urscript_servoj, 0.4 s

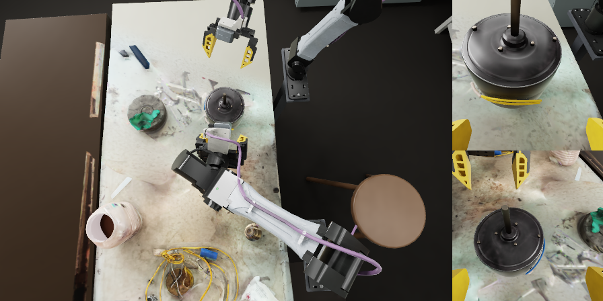R joints -14 72 67 -71 -54 -78, 256 -240 241, 34 75 -57, 93 -37 7, 83. L joints -36 107 79 -33 52 46, 270 -46 155, -22 -81 -54, -98 18 13, 83. Camera 275 138 854, -1 -20 -98, -100 5 0
servoj([-0.2501, 1.2646, 1.1617, -1.2334, -0.9386, -1.3636]) # right
rq_move(27) # right
servoj([-0.6270, 1.8710, 1.3826, -0.5761, 0.9032, 0.8033]) # left
rq_move(29) # left

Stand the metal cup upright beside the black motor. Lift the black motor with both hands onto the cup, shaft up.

servoj([-0.3191, 1.2705, 1.2163, -1.4309, -0.8992, -1.4521]) # right
rq_move(25) # right
servoj([-0.5834, 1.8094, 1.4648, -0.6944, 0.8979, 0.8992]) # left
rq_move(25) # left
